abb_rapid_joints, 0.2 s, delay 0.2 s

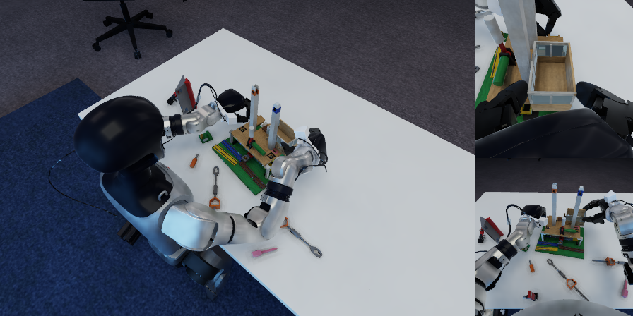R joints -43 -28 9 5 -8 53 22, 408 -113 129, 18 85 -50, 98 -18 5, 53, tips -15 51 131, -17 114 128, -49 43 59. L joints -44 29 -44 15 30 27 7, 428 80 70, 40 -31 -86, 83 -28 49, 0, tips 4 79 122, 5 85 127, 46 40 57. Camera -106 -358 794, 43 39 -81, 67 -74 0
T_ROB_R: MoveAbsJ [-43.2,-28.2,8.7,5.1,-8.5,52.8,21.8], vmax, fine, tool0;
T_ROB_R: g_MoveTo 53.1;
T_ROB_R: Set_thumb [-15.2,50.9,130.9];
T_ROB_R: Set_index [-17.0,114.3,128.2];
T_ROB_R: Set_middle [-49.1,43.0,59.4];
T_ROB_L: MoveAbsJ [-44.0,29.1,-43.8,14.7,30.4,27.1,7.0], vmax, fine, tool0;
T_ROB_L: g_MoveTo 0.0;
T_ROB_L: Set_thumb [3.5,79.1,121.6];
T_ROB_L: Set_index [4.9,84.7,127.3];
T_ROB_L: Set_middle [45.7,40.0,57.4];

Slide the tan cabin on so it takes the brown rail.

T_ROB_R: MoveAbsJ [-43.1,-27.0,8.8,4.4,-8.7,53.9,20.7], vmax, fine, tool0;
T_ROB_R: g_MoveTo 8.8;
T_ROB_R: Set_index [-17.1,114.4,128.2];
T_ROB_L: MoveAbsJ [-44.3,28.3,-44.3,14.7,30.1,26.5,6.6], vmax, fine, tool0;
T_ROB_L: Set_thumb [3.5,79.2,121.5];
T_ROB_L: Set_index [5.0,84.8,127.3];
